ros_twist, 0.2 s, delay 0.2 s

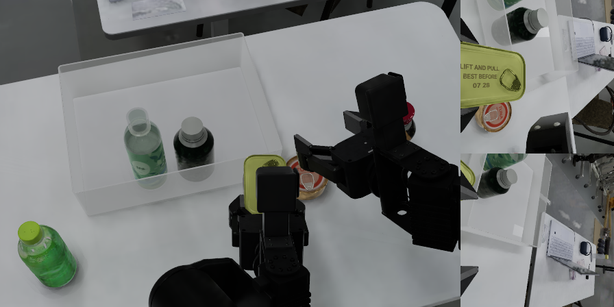R 542 -190 218, 84 23 -50, 26 -97 0, 74. L 493 -98 135, 79 -18 -59, -22 -97 0, 61. Camera 157 35 867, 50 -12 -85, -24 -97 0

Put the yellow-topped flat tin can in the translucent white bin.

right_twist: {linear: {x: 0.000, y: 0.000, z: 0.000}, angular: {x: 0.00, y: 0.00, z: 0.00}}
right_gripper: {position: 0.073}
left_twist: {linear: {x: 0.030, y: -0.006, z: -0.010}, angular: {x: 0.00, y: 0.01, z: 0.00}}
left_gripper: {position: 0.045}
